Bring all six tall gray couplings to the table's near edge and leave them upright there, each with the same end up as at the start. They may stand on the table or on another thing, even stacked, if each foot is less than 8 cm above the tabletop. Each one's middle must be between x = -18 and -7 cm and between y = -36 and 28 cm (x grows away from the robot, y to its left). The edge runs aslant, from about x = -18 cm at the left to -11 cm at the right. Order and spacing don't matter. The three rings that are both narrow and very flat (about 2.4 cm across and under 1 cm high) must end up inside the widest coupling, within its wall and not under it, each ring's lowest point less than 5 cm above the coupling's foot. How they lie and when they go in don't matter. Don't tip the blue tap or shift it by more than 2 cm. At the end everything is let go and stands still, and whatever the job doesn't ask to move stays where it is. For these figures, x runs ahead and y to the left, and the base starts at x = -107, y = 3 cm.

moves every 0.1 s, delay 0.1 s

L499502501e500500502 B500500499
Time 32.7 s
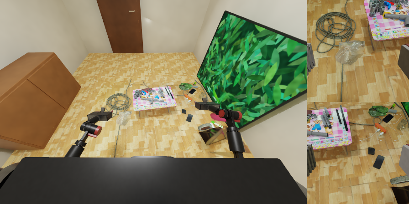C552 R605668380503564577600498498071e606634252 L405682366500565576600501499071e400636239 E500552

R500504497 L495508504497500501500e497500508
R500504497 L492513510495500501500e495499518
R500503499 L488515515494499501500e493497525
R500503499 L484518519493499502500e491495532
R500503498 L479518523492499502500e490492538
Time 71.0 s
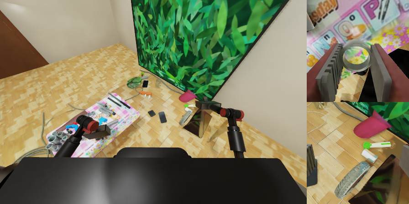C552 R602665382502564576600498499071e605633255 L409694311501600501597499524022e391635245 E500552

L500510500
L500510500
L500513500
L500510499
L500506500
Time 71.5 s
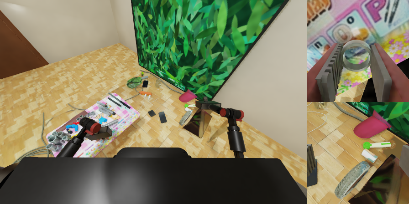C552 R602665382502564576600498499071e605633255 L409700311501600500597499524022e391635243 E500552

L500506500
L500505500
L500504500
L500503500500500500516
L500501500500500500516
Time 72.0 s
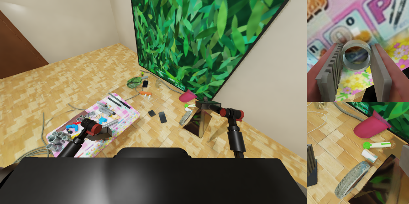C552 R602665382502564576600498499071e605633255 L408702311501600501597499524028e391635243 E500552

L499500500500500500509
hold
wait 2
L500494500
L500488500
L500476500
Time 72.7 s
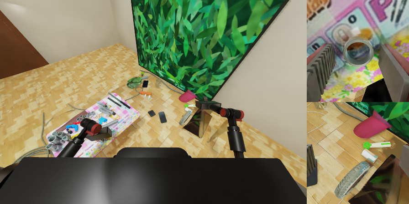C552 R602665382502564576600498499071e605633255 L408700310500600500597500524037e391635244 E500552

L500465500
L501461501
L500460500
L499478500
L500495501
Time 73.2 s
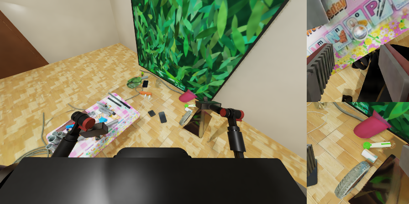C552 R602665382502564576600498499071e605633255 L408682311500600501597500524037e391634248 E500552

hold
hold
L498502503e499500502
L493505511500502501500e497498508
L487509522500504502500e494496516
L481511531500504502500e491493524
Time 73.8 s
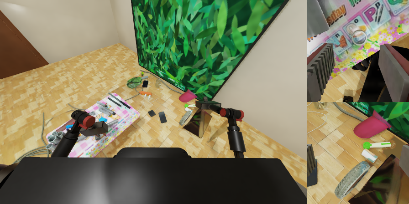C552 R602665382502564576600498499071e605633255 L405684315499600500598501521037e390633253 E500552

L474512537499504502500e489490529
L468511542499503502500e489487533
L465509542500502501500e488485533
L464506542500502500500e487483532
L464504538500501499500e488482531
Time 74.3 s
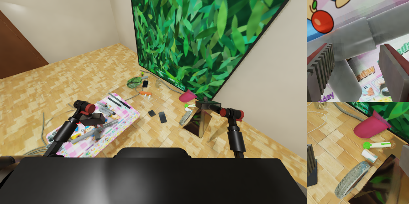C552 R602665382502564576600498499071e605633255 L389690336497600499599503514037e384627267 E500552

L467500534501500498500e489482526
L472499527502499498500e491484521
L479498520e493488515
L488499512501499499500e496492510
L495499505e499497504
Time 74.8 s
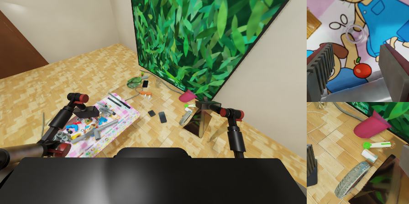C552 R602665382502564576600498499071e605633255 L376690349499600501599500515037e380619278 E500552

hold
hold
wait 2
L501507499
L502512498
L502510498
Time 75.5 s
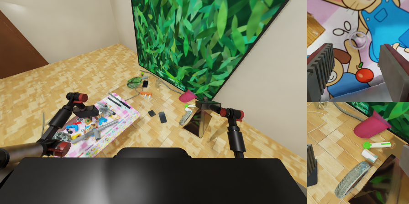C552 R602665382502564576600498499071e605633255 L375692349500600501599500516037e379619278 E500552

L501511499
L500513500
L500514500
L500514500
L500513500
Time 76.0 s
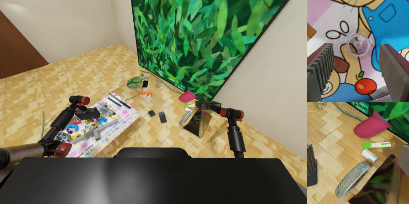C552 R602665382502564576600498499071e605633255 L375698349500600501599500516037e380620278 E500552

L500510500
L500507500
L500505500
L500504500
L500502501500500500477
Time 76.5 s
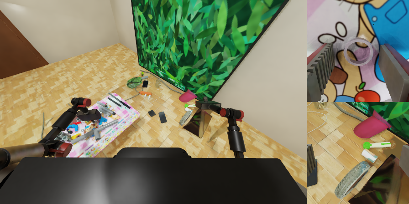C552 R602665382502564576600498499071e605633255 L375702349500600501599500516037e381620278 E500552

L500501500500500500477
L500501500500500500485
L500501500500500500492
L500500500500500500493
L500500500500500500493
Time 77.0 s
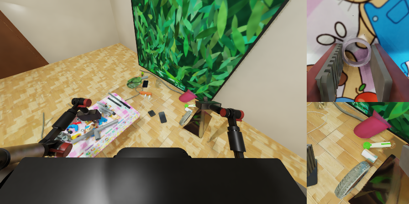C552 R602665382502564576600498499071e605633255 L375703349500600501599500516022e381620278 E500552

L500494500
L500487500
L500474500
L500463500
L499460500
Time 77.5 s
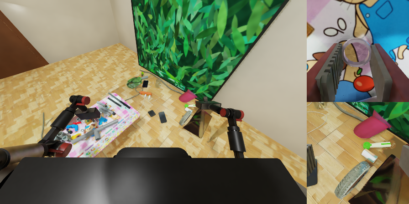C552 R602665382502564576600498499071e605633255 L376692348500600501599500515022e380620278 E500552

L499461499
L500479500
L500496501
hold
hold
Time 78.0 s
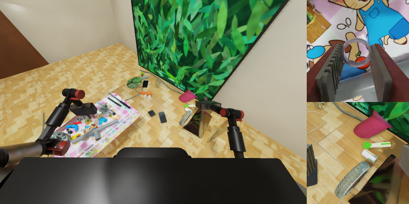C552 R602665382502564576600498499071e605633255 L376682349500600501599500515022e379619278 E500552

hold
L504503496e501503497
L514508485499499501490e506511489
L527514472498497503490e513520478
L539517461499495503490e518525467
L545516451499493502490e521527458
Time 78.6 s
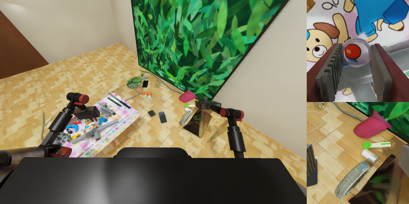C552 R602665382502564576600498499071e605633255 L386686339497600500598503520022e383625270 E500552

L547511446500492500490e522525453
L544507445500490498490e522521451
L538502450501489497490e520516455
L528499460501491497490e515510464
L516499475500494498490e509505479
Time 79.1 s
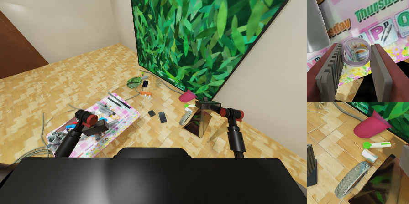C552 R602665382502564576600498499071e605633255 L407688312500600501592500538022e393634249 E500552

L505500490e504502492
hold
hold
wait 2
L500506501
L500512501
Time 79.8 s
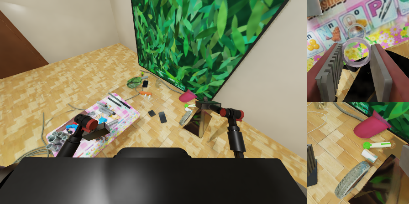C552 R602665382502564576600498499071e605633255 L409689310501600501592499540022e395636245 E500552

L500514500
L499515501
L499512501
L500511500
L500513500
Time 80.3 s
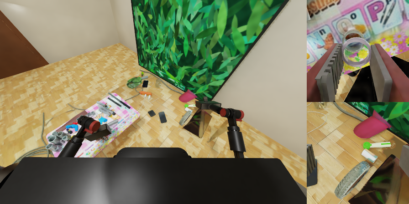C552 R602665382502564576600498499071e605633255 L409695311501600501591499540022e395636243 E500552

L500510500
L500507500
L500507500
L500505500
L500504500
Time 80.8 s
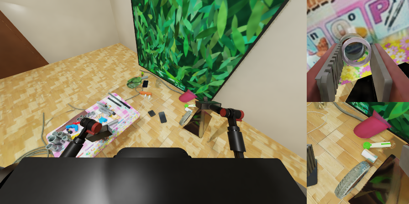C552 R602665382502564576600498499071e605633255 L410699311501600501591499540022e395636242 E500552

L500503500500500500515
L500501500500500500515
L500500500500500500508
hold
hold
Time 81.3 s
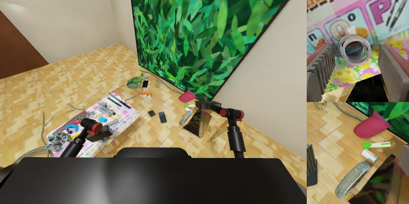C552 R602665382502564576600498499071e605633255 L410700311501600501591499540036e395636243 E500552

hold
L500496500
L500492500
L500479500
L500467500
L500463500
L500463501
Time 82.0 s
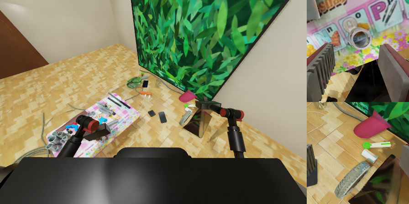C552 R602665382502564576600498499071e605633255 L408687310500600501591500541036e395635245 E500552

L500480500
L500496500
hold
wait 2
L493503503499499501500e497499503
L473509512498496503500e487496510
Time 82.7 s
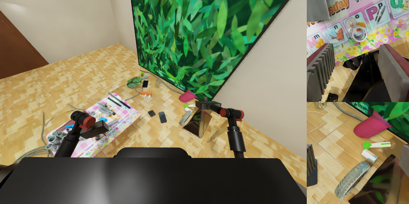C552 R602665382502564576600498499071e605633255 L408682311500600500591500541036e393634249 E500552

L449515522498492504500e476492516
L429516528498487503500e468488521
L416512530499483502500e464484523
L414504530501481500500e464481523
L421498525503480498500e468480520
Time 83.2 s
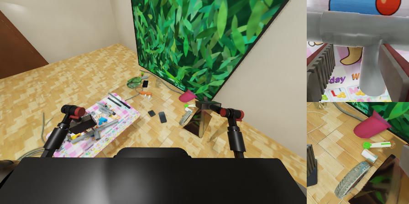C552 R602665382502564576600498499071e605633255 L370689324496600496578505563036e380629257 E500552

L438494519505483497500e475483514
L462495511503490498500e485489508
L485498504501496499500e494496504
L497499502
hold
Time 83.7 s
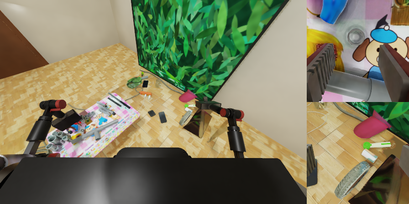C552 R602665382502564576600498499071e605633255 L352687330499600500566500575036e371623263 E500552

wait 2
L500506500
L501512499
L500514498
L500513498
L500513499
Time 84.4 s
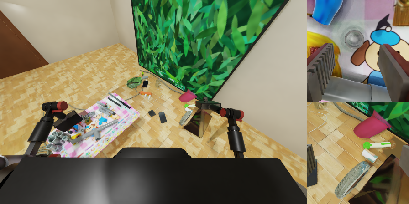C552 R602665382502564576600498499071e605633255 L352692330500600501566499575036e372623262 E500552

L500514500
L500514500
L500514500
L500514500
L500508500
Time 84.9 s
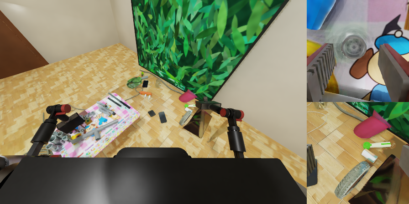C552 R602665382502564576600498499071e605633255 L352700330500600501566499575036e373624262 E500552

L500505500
L500506500
L500505500
L500504500
L500502500500500500479
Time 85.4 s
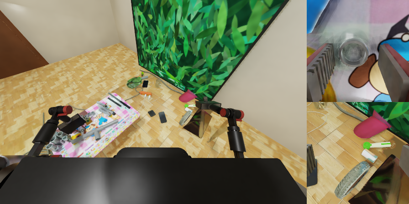C552 R602665382502564576600498499071e605633255 L352702330500600501566499575036e373624262 E500552

L500501500500500500479
L500500500500500500487
L500500500500500500493
L500501500500500500494
L500501500500500500494
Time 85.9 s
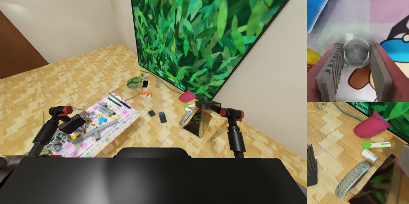C552 R602665382502564576600498499071e605633255 L352702330500600501566499575022e373624262 E500552

L500493500
L500486500
L499474500
L500464500500500500504
L500461500500500500490
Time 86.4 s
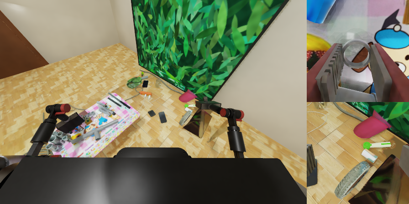C552 R602665382502564576600498499071e605633255 L353692329500600500566500575022e372624262 E500552

L500461500
L500478500500500500504
L500496501
hold
hold
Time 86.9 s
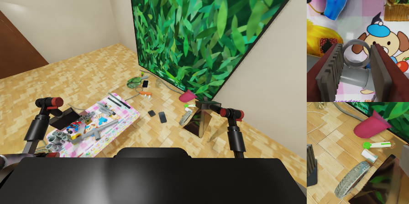C552 R602665382502564576600498499071e605633255 L352681330500600501566499575022e372623262 E500552

hold
L507503498499502501500e503503498
L525509492498507503500e509509493
L549514485497513504500e518515486
L570517478496518503500e525519481
L584514474498520501500e529520478
L588508470500519498500e530519474
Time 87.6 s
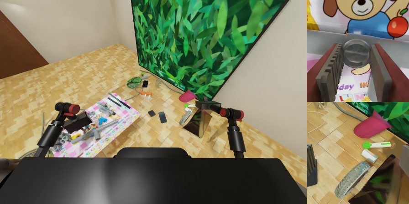C552 R602665382502564576600498499071e605633255 L381687321495600497583506555022e380629256 E500552

L582502470501515496500e529515476
L566497474502511496500e524511479
L540497484502507497500e514506487
L515499494501502498500e505503494
L502500499
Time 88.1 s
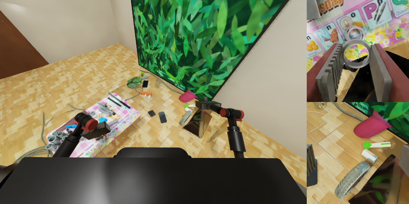C552 R602665382502564576600498499071e605633255 L410687311500600501592500540022e390634247 E500552

hold
hold
hold
L500507500
L500513500
L499514500
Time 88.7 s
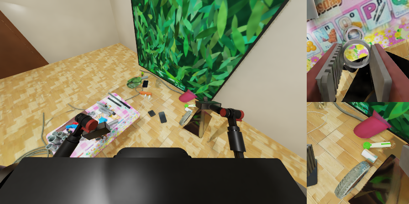C552 R602665382502564576600498499071e605633255 L410689311501600501591499540022e391635246 E500552

L499514500
L499511500
L500512500
L500514501
L500510500
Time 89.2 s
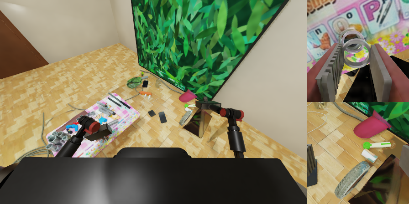C552 R602665382502564576600498499071e605633255 L410696311501600501591499540022e391635245 E500552

L500506500
L500506500
L500505500
L500504500
L499503500500500500515
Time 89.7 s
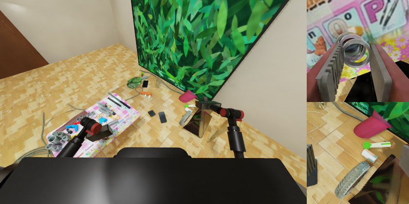C552 R602665382502564576600498499071e605633255 L410699311501600501591499541022e391635244 E500552

L499501500500500500515
L500500500500500500509
hold
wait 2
L500496500
L500491500
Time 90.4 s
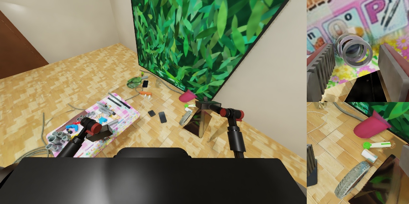C552 R602665382502564576600498499071e605633255 L410698311501600501591499541036e391635245 E500552

L500472500500500500532
L500455500500501500532
L501473501500500500523
L500495501500500500510
hold
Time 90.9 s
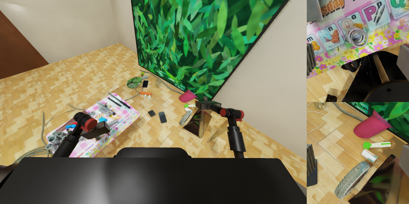C552 R602665382502564576600498499071e605633255 L409685311500600501591499540069e390634248 E500552

hold
hold
L498501500e500500500
L491503499499502501500e496500500
L481505497498504502500e490498500
L472505496497506502500e486497499
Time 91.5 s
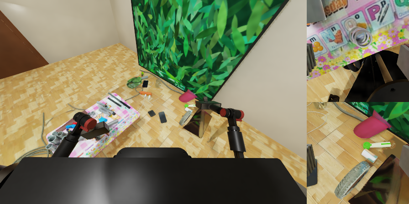C552 R602665382502564576600498499071e605633255 L406686311499600500593501537069e388634247 E500552

L464505494495508502500e483496499
L457505494495509502500e479494499
L451503494495509501500e476492498
L447501493495510500500e474491498
L445497493496510500500e473489497
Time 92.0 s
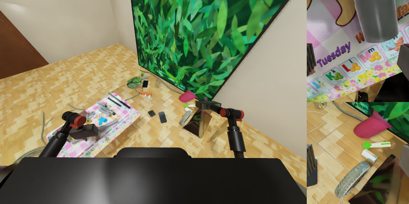C552 R602665382502564576600498499071e605633255 L382689307496599490598506519069e377630246 E500552

L442493493497510500500e472487497
L443489494498511498500e473486497
L444486496499511498500e473485498
L445482497500510498500e474484498
L449479498502510497500e475483498
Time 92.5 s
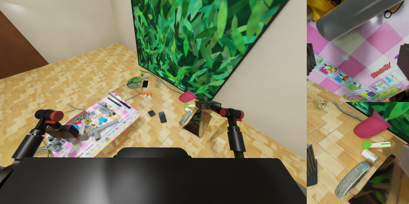C552 R602665382502564576600498499071e605633255 L351682304496599487600503497069e363622245 E500552

L453477500503510497500e477483498
L457476501504509498500e480483499
L462476502505509498500e482485498
L467476503505509498500e484485499
L473478503504507499500e487487499
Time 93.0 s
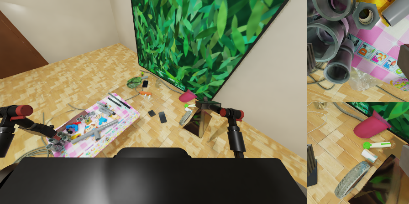C552 R602665382502564576600498499071e605633255 L329670304500600495598499479069e353614244 E500552

L479482503504506500500e490490499
L485486502504504500500e493493499
L492492501502502499500e496496499
L497498500e498498501
hold
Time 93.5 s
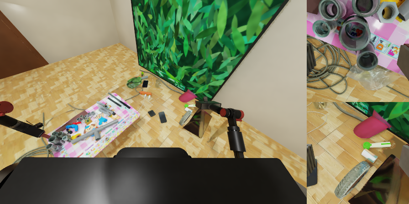C552 R602665382502564576600498499071e605633255 L322663305501600500596499472069e349610244 E500552

hold
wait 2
L499506500
L499512500
L499514499
L499515499
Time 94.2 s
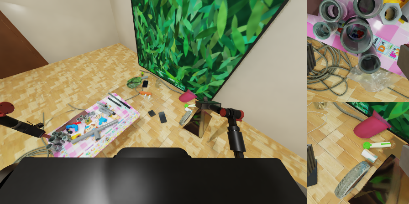C552 R602665382502564576600498499071e605633255 L321667305501600501596500472069e349610243 E500552

L499515499
L499514499
L499514499
L500511499
L500511499
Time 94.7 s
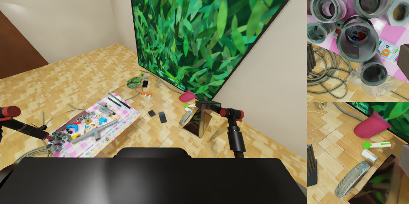C552 R602665382502564576600498499071e605633255 L321674305501600501596500472069e350612242 E500552

L500514500
L500514500
L500514500
L500514500
L500514500
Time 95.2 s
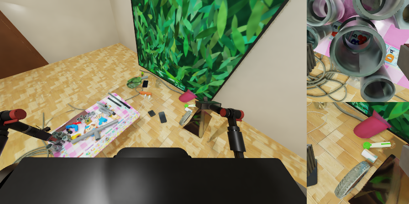C552 R602665382502564576600498499071e605633255 L321681305501600501596500472069e352614242 E500552

L500513500
L500510500
L500507500
L500504500500500501472
L500502500500500501472
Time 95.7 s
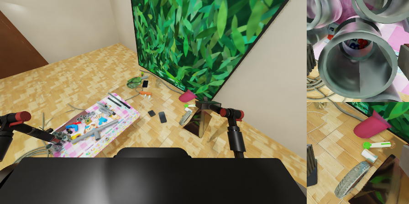C552 R602665382502564576600498499071e605633255 L321686305500600500596500472060e353615242 E500552

L500501499500500500481
L500500500500500500487
L500500500500500500487
L500501500500500500487
L500494500
L500486500
L499467500
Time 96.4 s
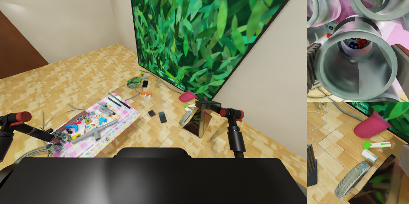C552 R602665382502564576600498499071e605633255 L321683304500600500596500472055e352614242 E500552

L500450500
L500445500
L500445501
L500445500
L500446500
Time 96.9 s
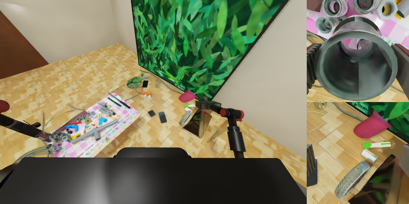C552 R602665382502564576600498499071e605633255 L321655304500600500596500472055e347608245 E500552

L499469501
L499493501
hold
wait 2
L504504500e501502501
L514513500497499501490e506508502
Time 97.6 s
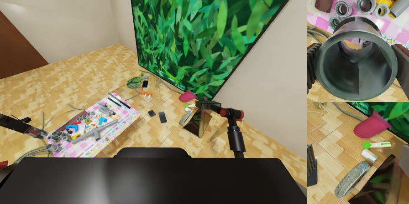C552 R602665382502564576600498499071e605633255 L321646305500600500596500472055e345606248 E500552

L528525501494498502490e511514504
L543533502493498503490e517520504
L557537503494498503490e522524505
L568536505496499503490e526526505
L577532506498499502490e530527506
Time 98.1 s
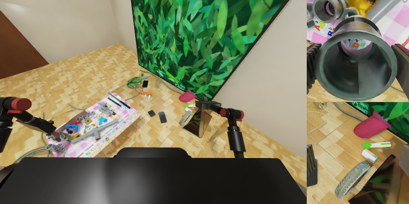C552 R602665382502564576600498499071e605633255 L347663306495599490597503477055e355615249 E500552

L584526507502499500490e533526506
L585517507505500499490e533524505
L581510506506499497490e532520505
L571504503506499495490e528516504
L554499502505499496490e522512503
